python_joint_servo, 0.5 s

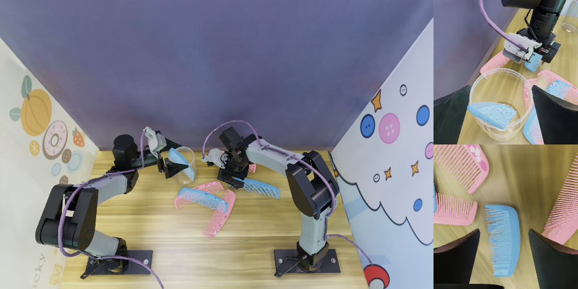R joints 36 111 76 -45 -8 -38, 294 -93 35, 6 22 -97, 96 -27 0, 68. L joints -9 86 33 42 61 9, 323 112 163, 33 -94 -9, -94 -33 1, 85. Camera -143 2 951, 55 -1 -84, -1 -100 1
right.servo_j([0.629, 1.931, 1.331, -0.790, -0.144, -0.656])
right.gripper.move(0.068)
left.servo_j([-0.153, 1.504, 0.580, 0.735, 1.071, 0.158])
left.gripper.move(0.085)

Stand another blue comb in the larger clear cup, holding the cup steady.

right.servo_j([0.628, 1.955, 1.274, -0.714, -0.146, -0.657])
right.gripper.move(0.069)
left.servo_j([-0.149, 1.504, 0.580, 0.733, 1.063, 0.157])
left.gripper.move(0.073)
